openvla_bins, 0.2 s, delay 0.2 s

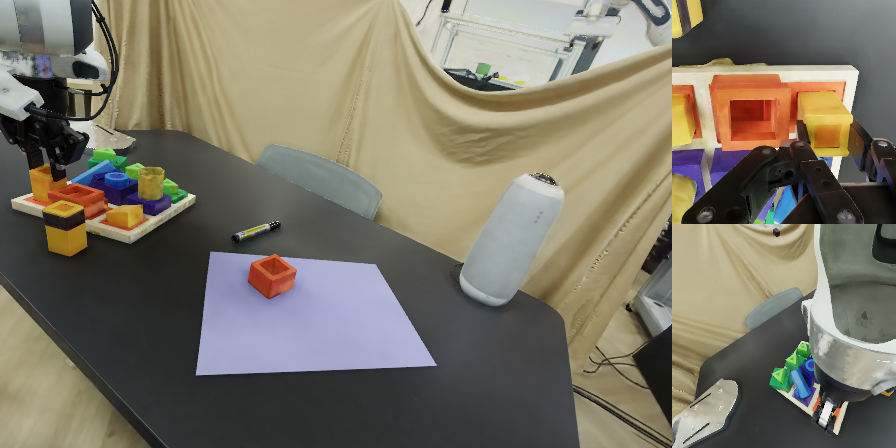R -479 -91 558, -34 76 56, -93 -37 -6, 34. Camera 347, 25 -88 -41

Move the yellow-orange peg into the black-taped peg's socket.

128 131 131 128 128 128 2
